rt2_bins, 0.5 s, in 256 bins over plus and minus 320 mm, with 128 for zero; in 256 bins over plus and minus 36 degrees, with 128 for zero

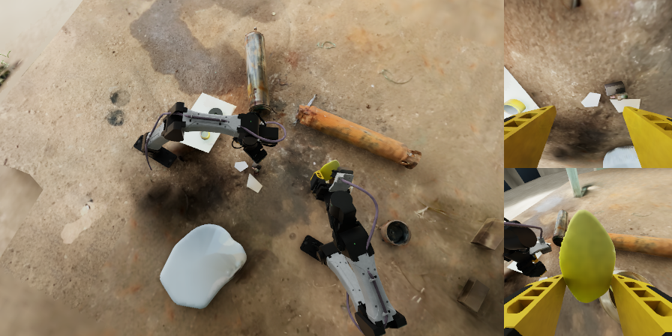R 212 -251 287, 75 46 -47, 44 -88 -15, 57. L 205 51 103, 0 2 -100, -27 -96 -2, 88. Camera -76 -133 1139, 20 13 -97, 52 -86 0

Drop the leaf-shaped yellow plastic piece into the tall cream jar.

0 143 106 129 148 86 142 212 122 114 122 128 126 155 16
